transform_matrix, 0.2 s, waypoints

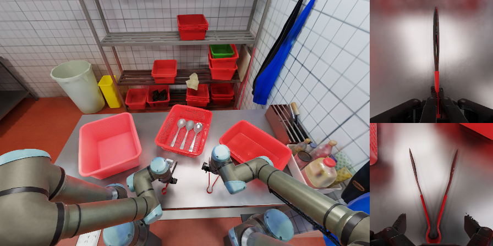R 274 -122 111, 13 -6 -99, -39 -92 0, 87. L 267 152 40, 14 -6 -99, -34 -94 1, 4. Camera -94 53 986, 66 -1 -75, -3 -100 -1
right matrix: 0.911 -0.391 0.126 0.274 -0.387 -0.920 -0.058 -0.122 0.139 0.004 -0.990 0.111; gripper: 0.087
left matrix: 0.932 -0.336 0.136 0.267 -0.332 -0.942 -0.057 0.152 0.148 0.008 -0.989 0.040; gripper: 0.004

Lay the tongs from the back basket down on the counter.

right matrix: 0.914 -0.384 0.127 0.274 -0.380 -0.923 -0.059 -0.122 0.140 0.005 -0.990 0.110; gripper: 0.088
left matrix: 0.933 -0.336 0.130 0.265 -0.332 -0.942 -0.052 0.153 0.140 0.005 -0.990 0.022; gripper: 0.000
